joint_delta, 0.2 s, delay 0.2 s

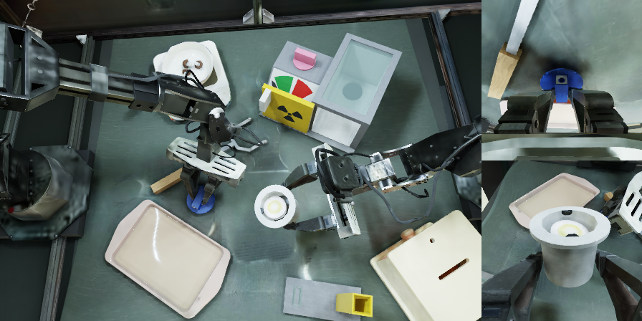R joints 9 1 51 -1 -29 0, -79 -31 128, -17 89 -42, 98 19 1, 53. L joints 12 23 20 -25 68 -40, -25 135 26, -44 22 -87, -45 -89 1, 16. Camera -222 9 732, 36 5 -93, -3 -100 -7

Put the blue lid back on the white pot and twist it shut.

R495555546501324502488 L501497498500506498488
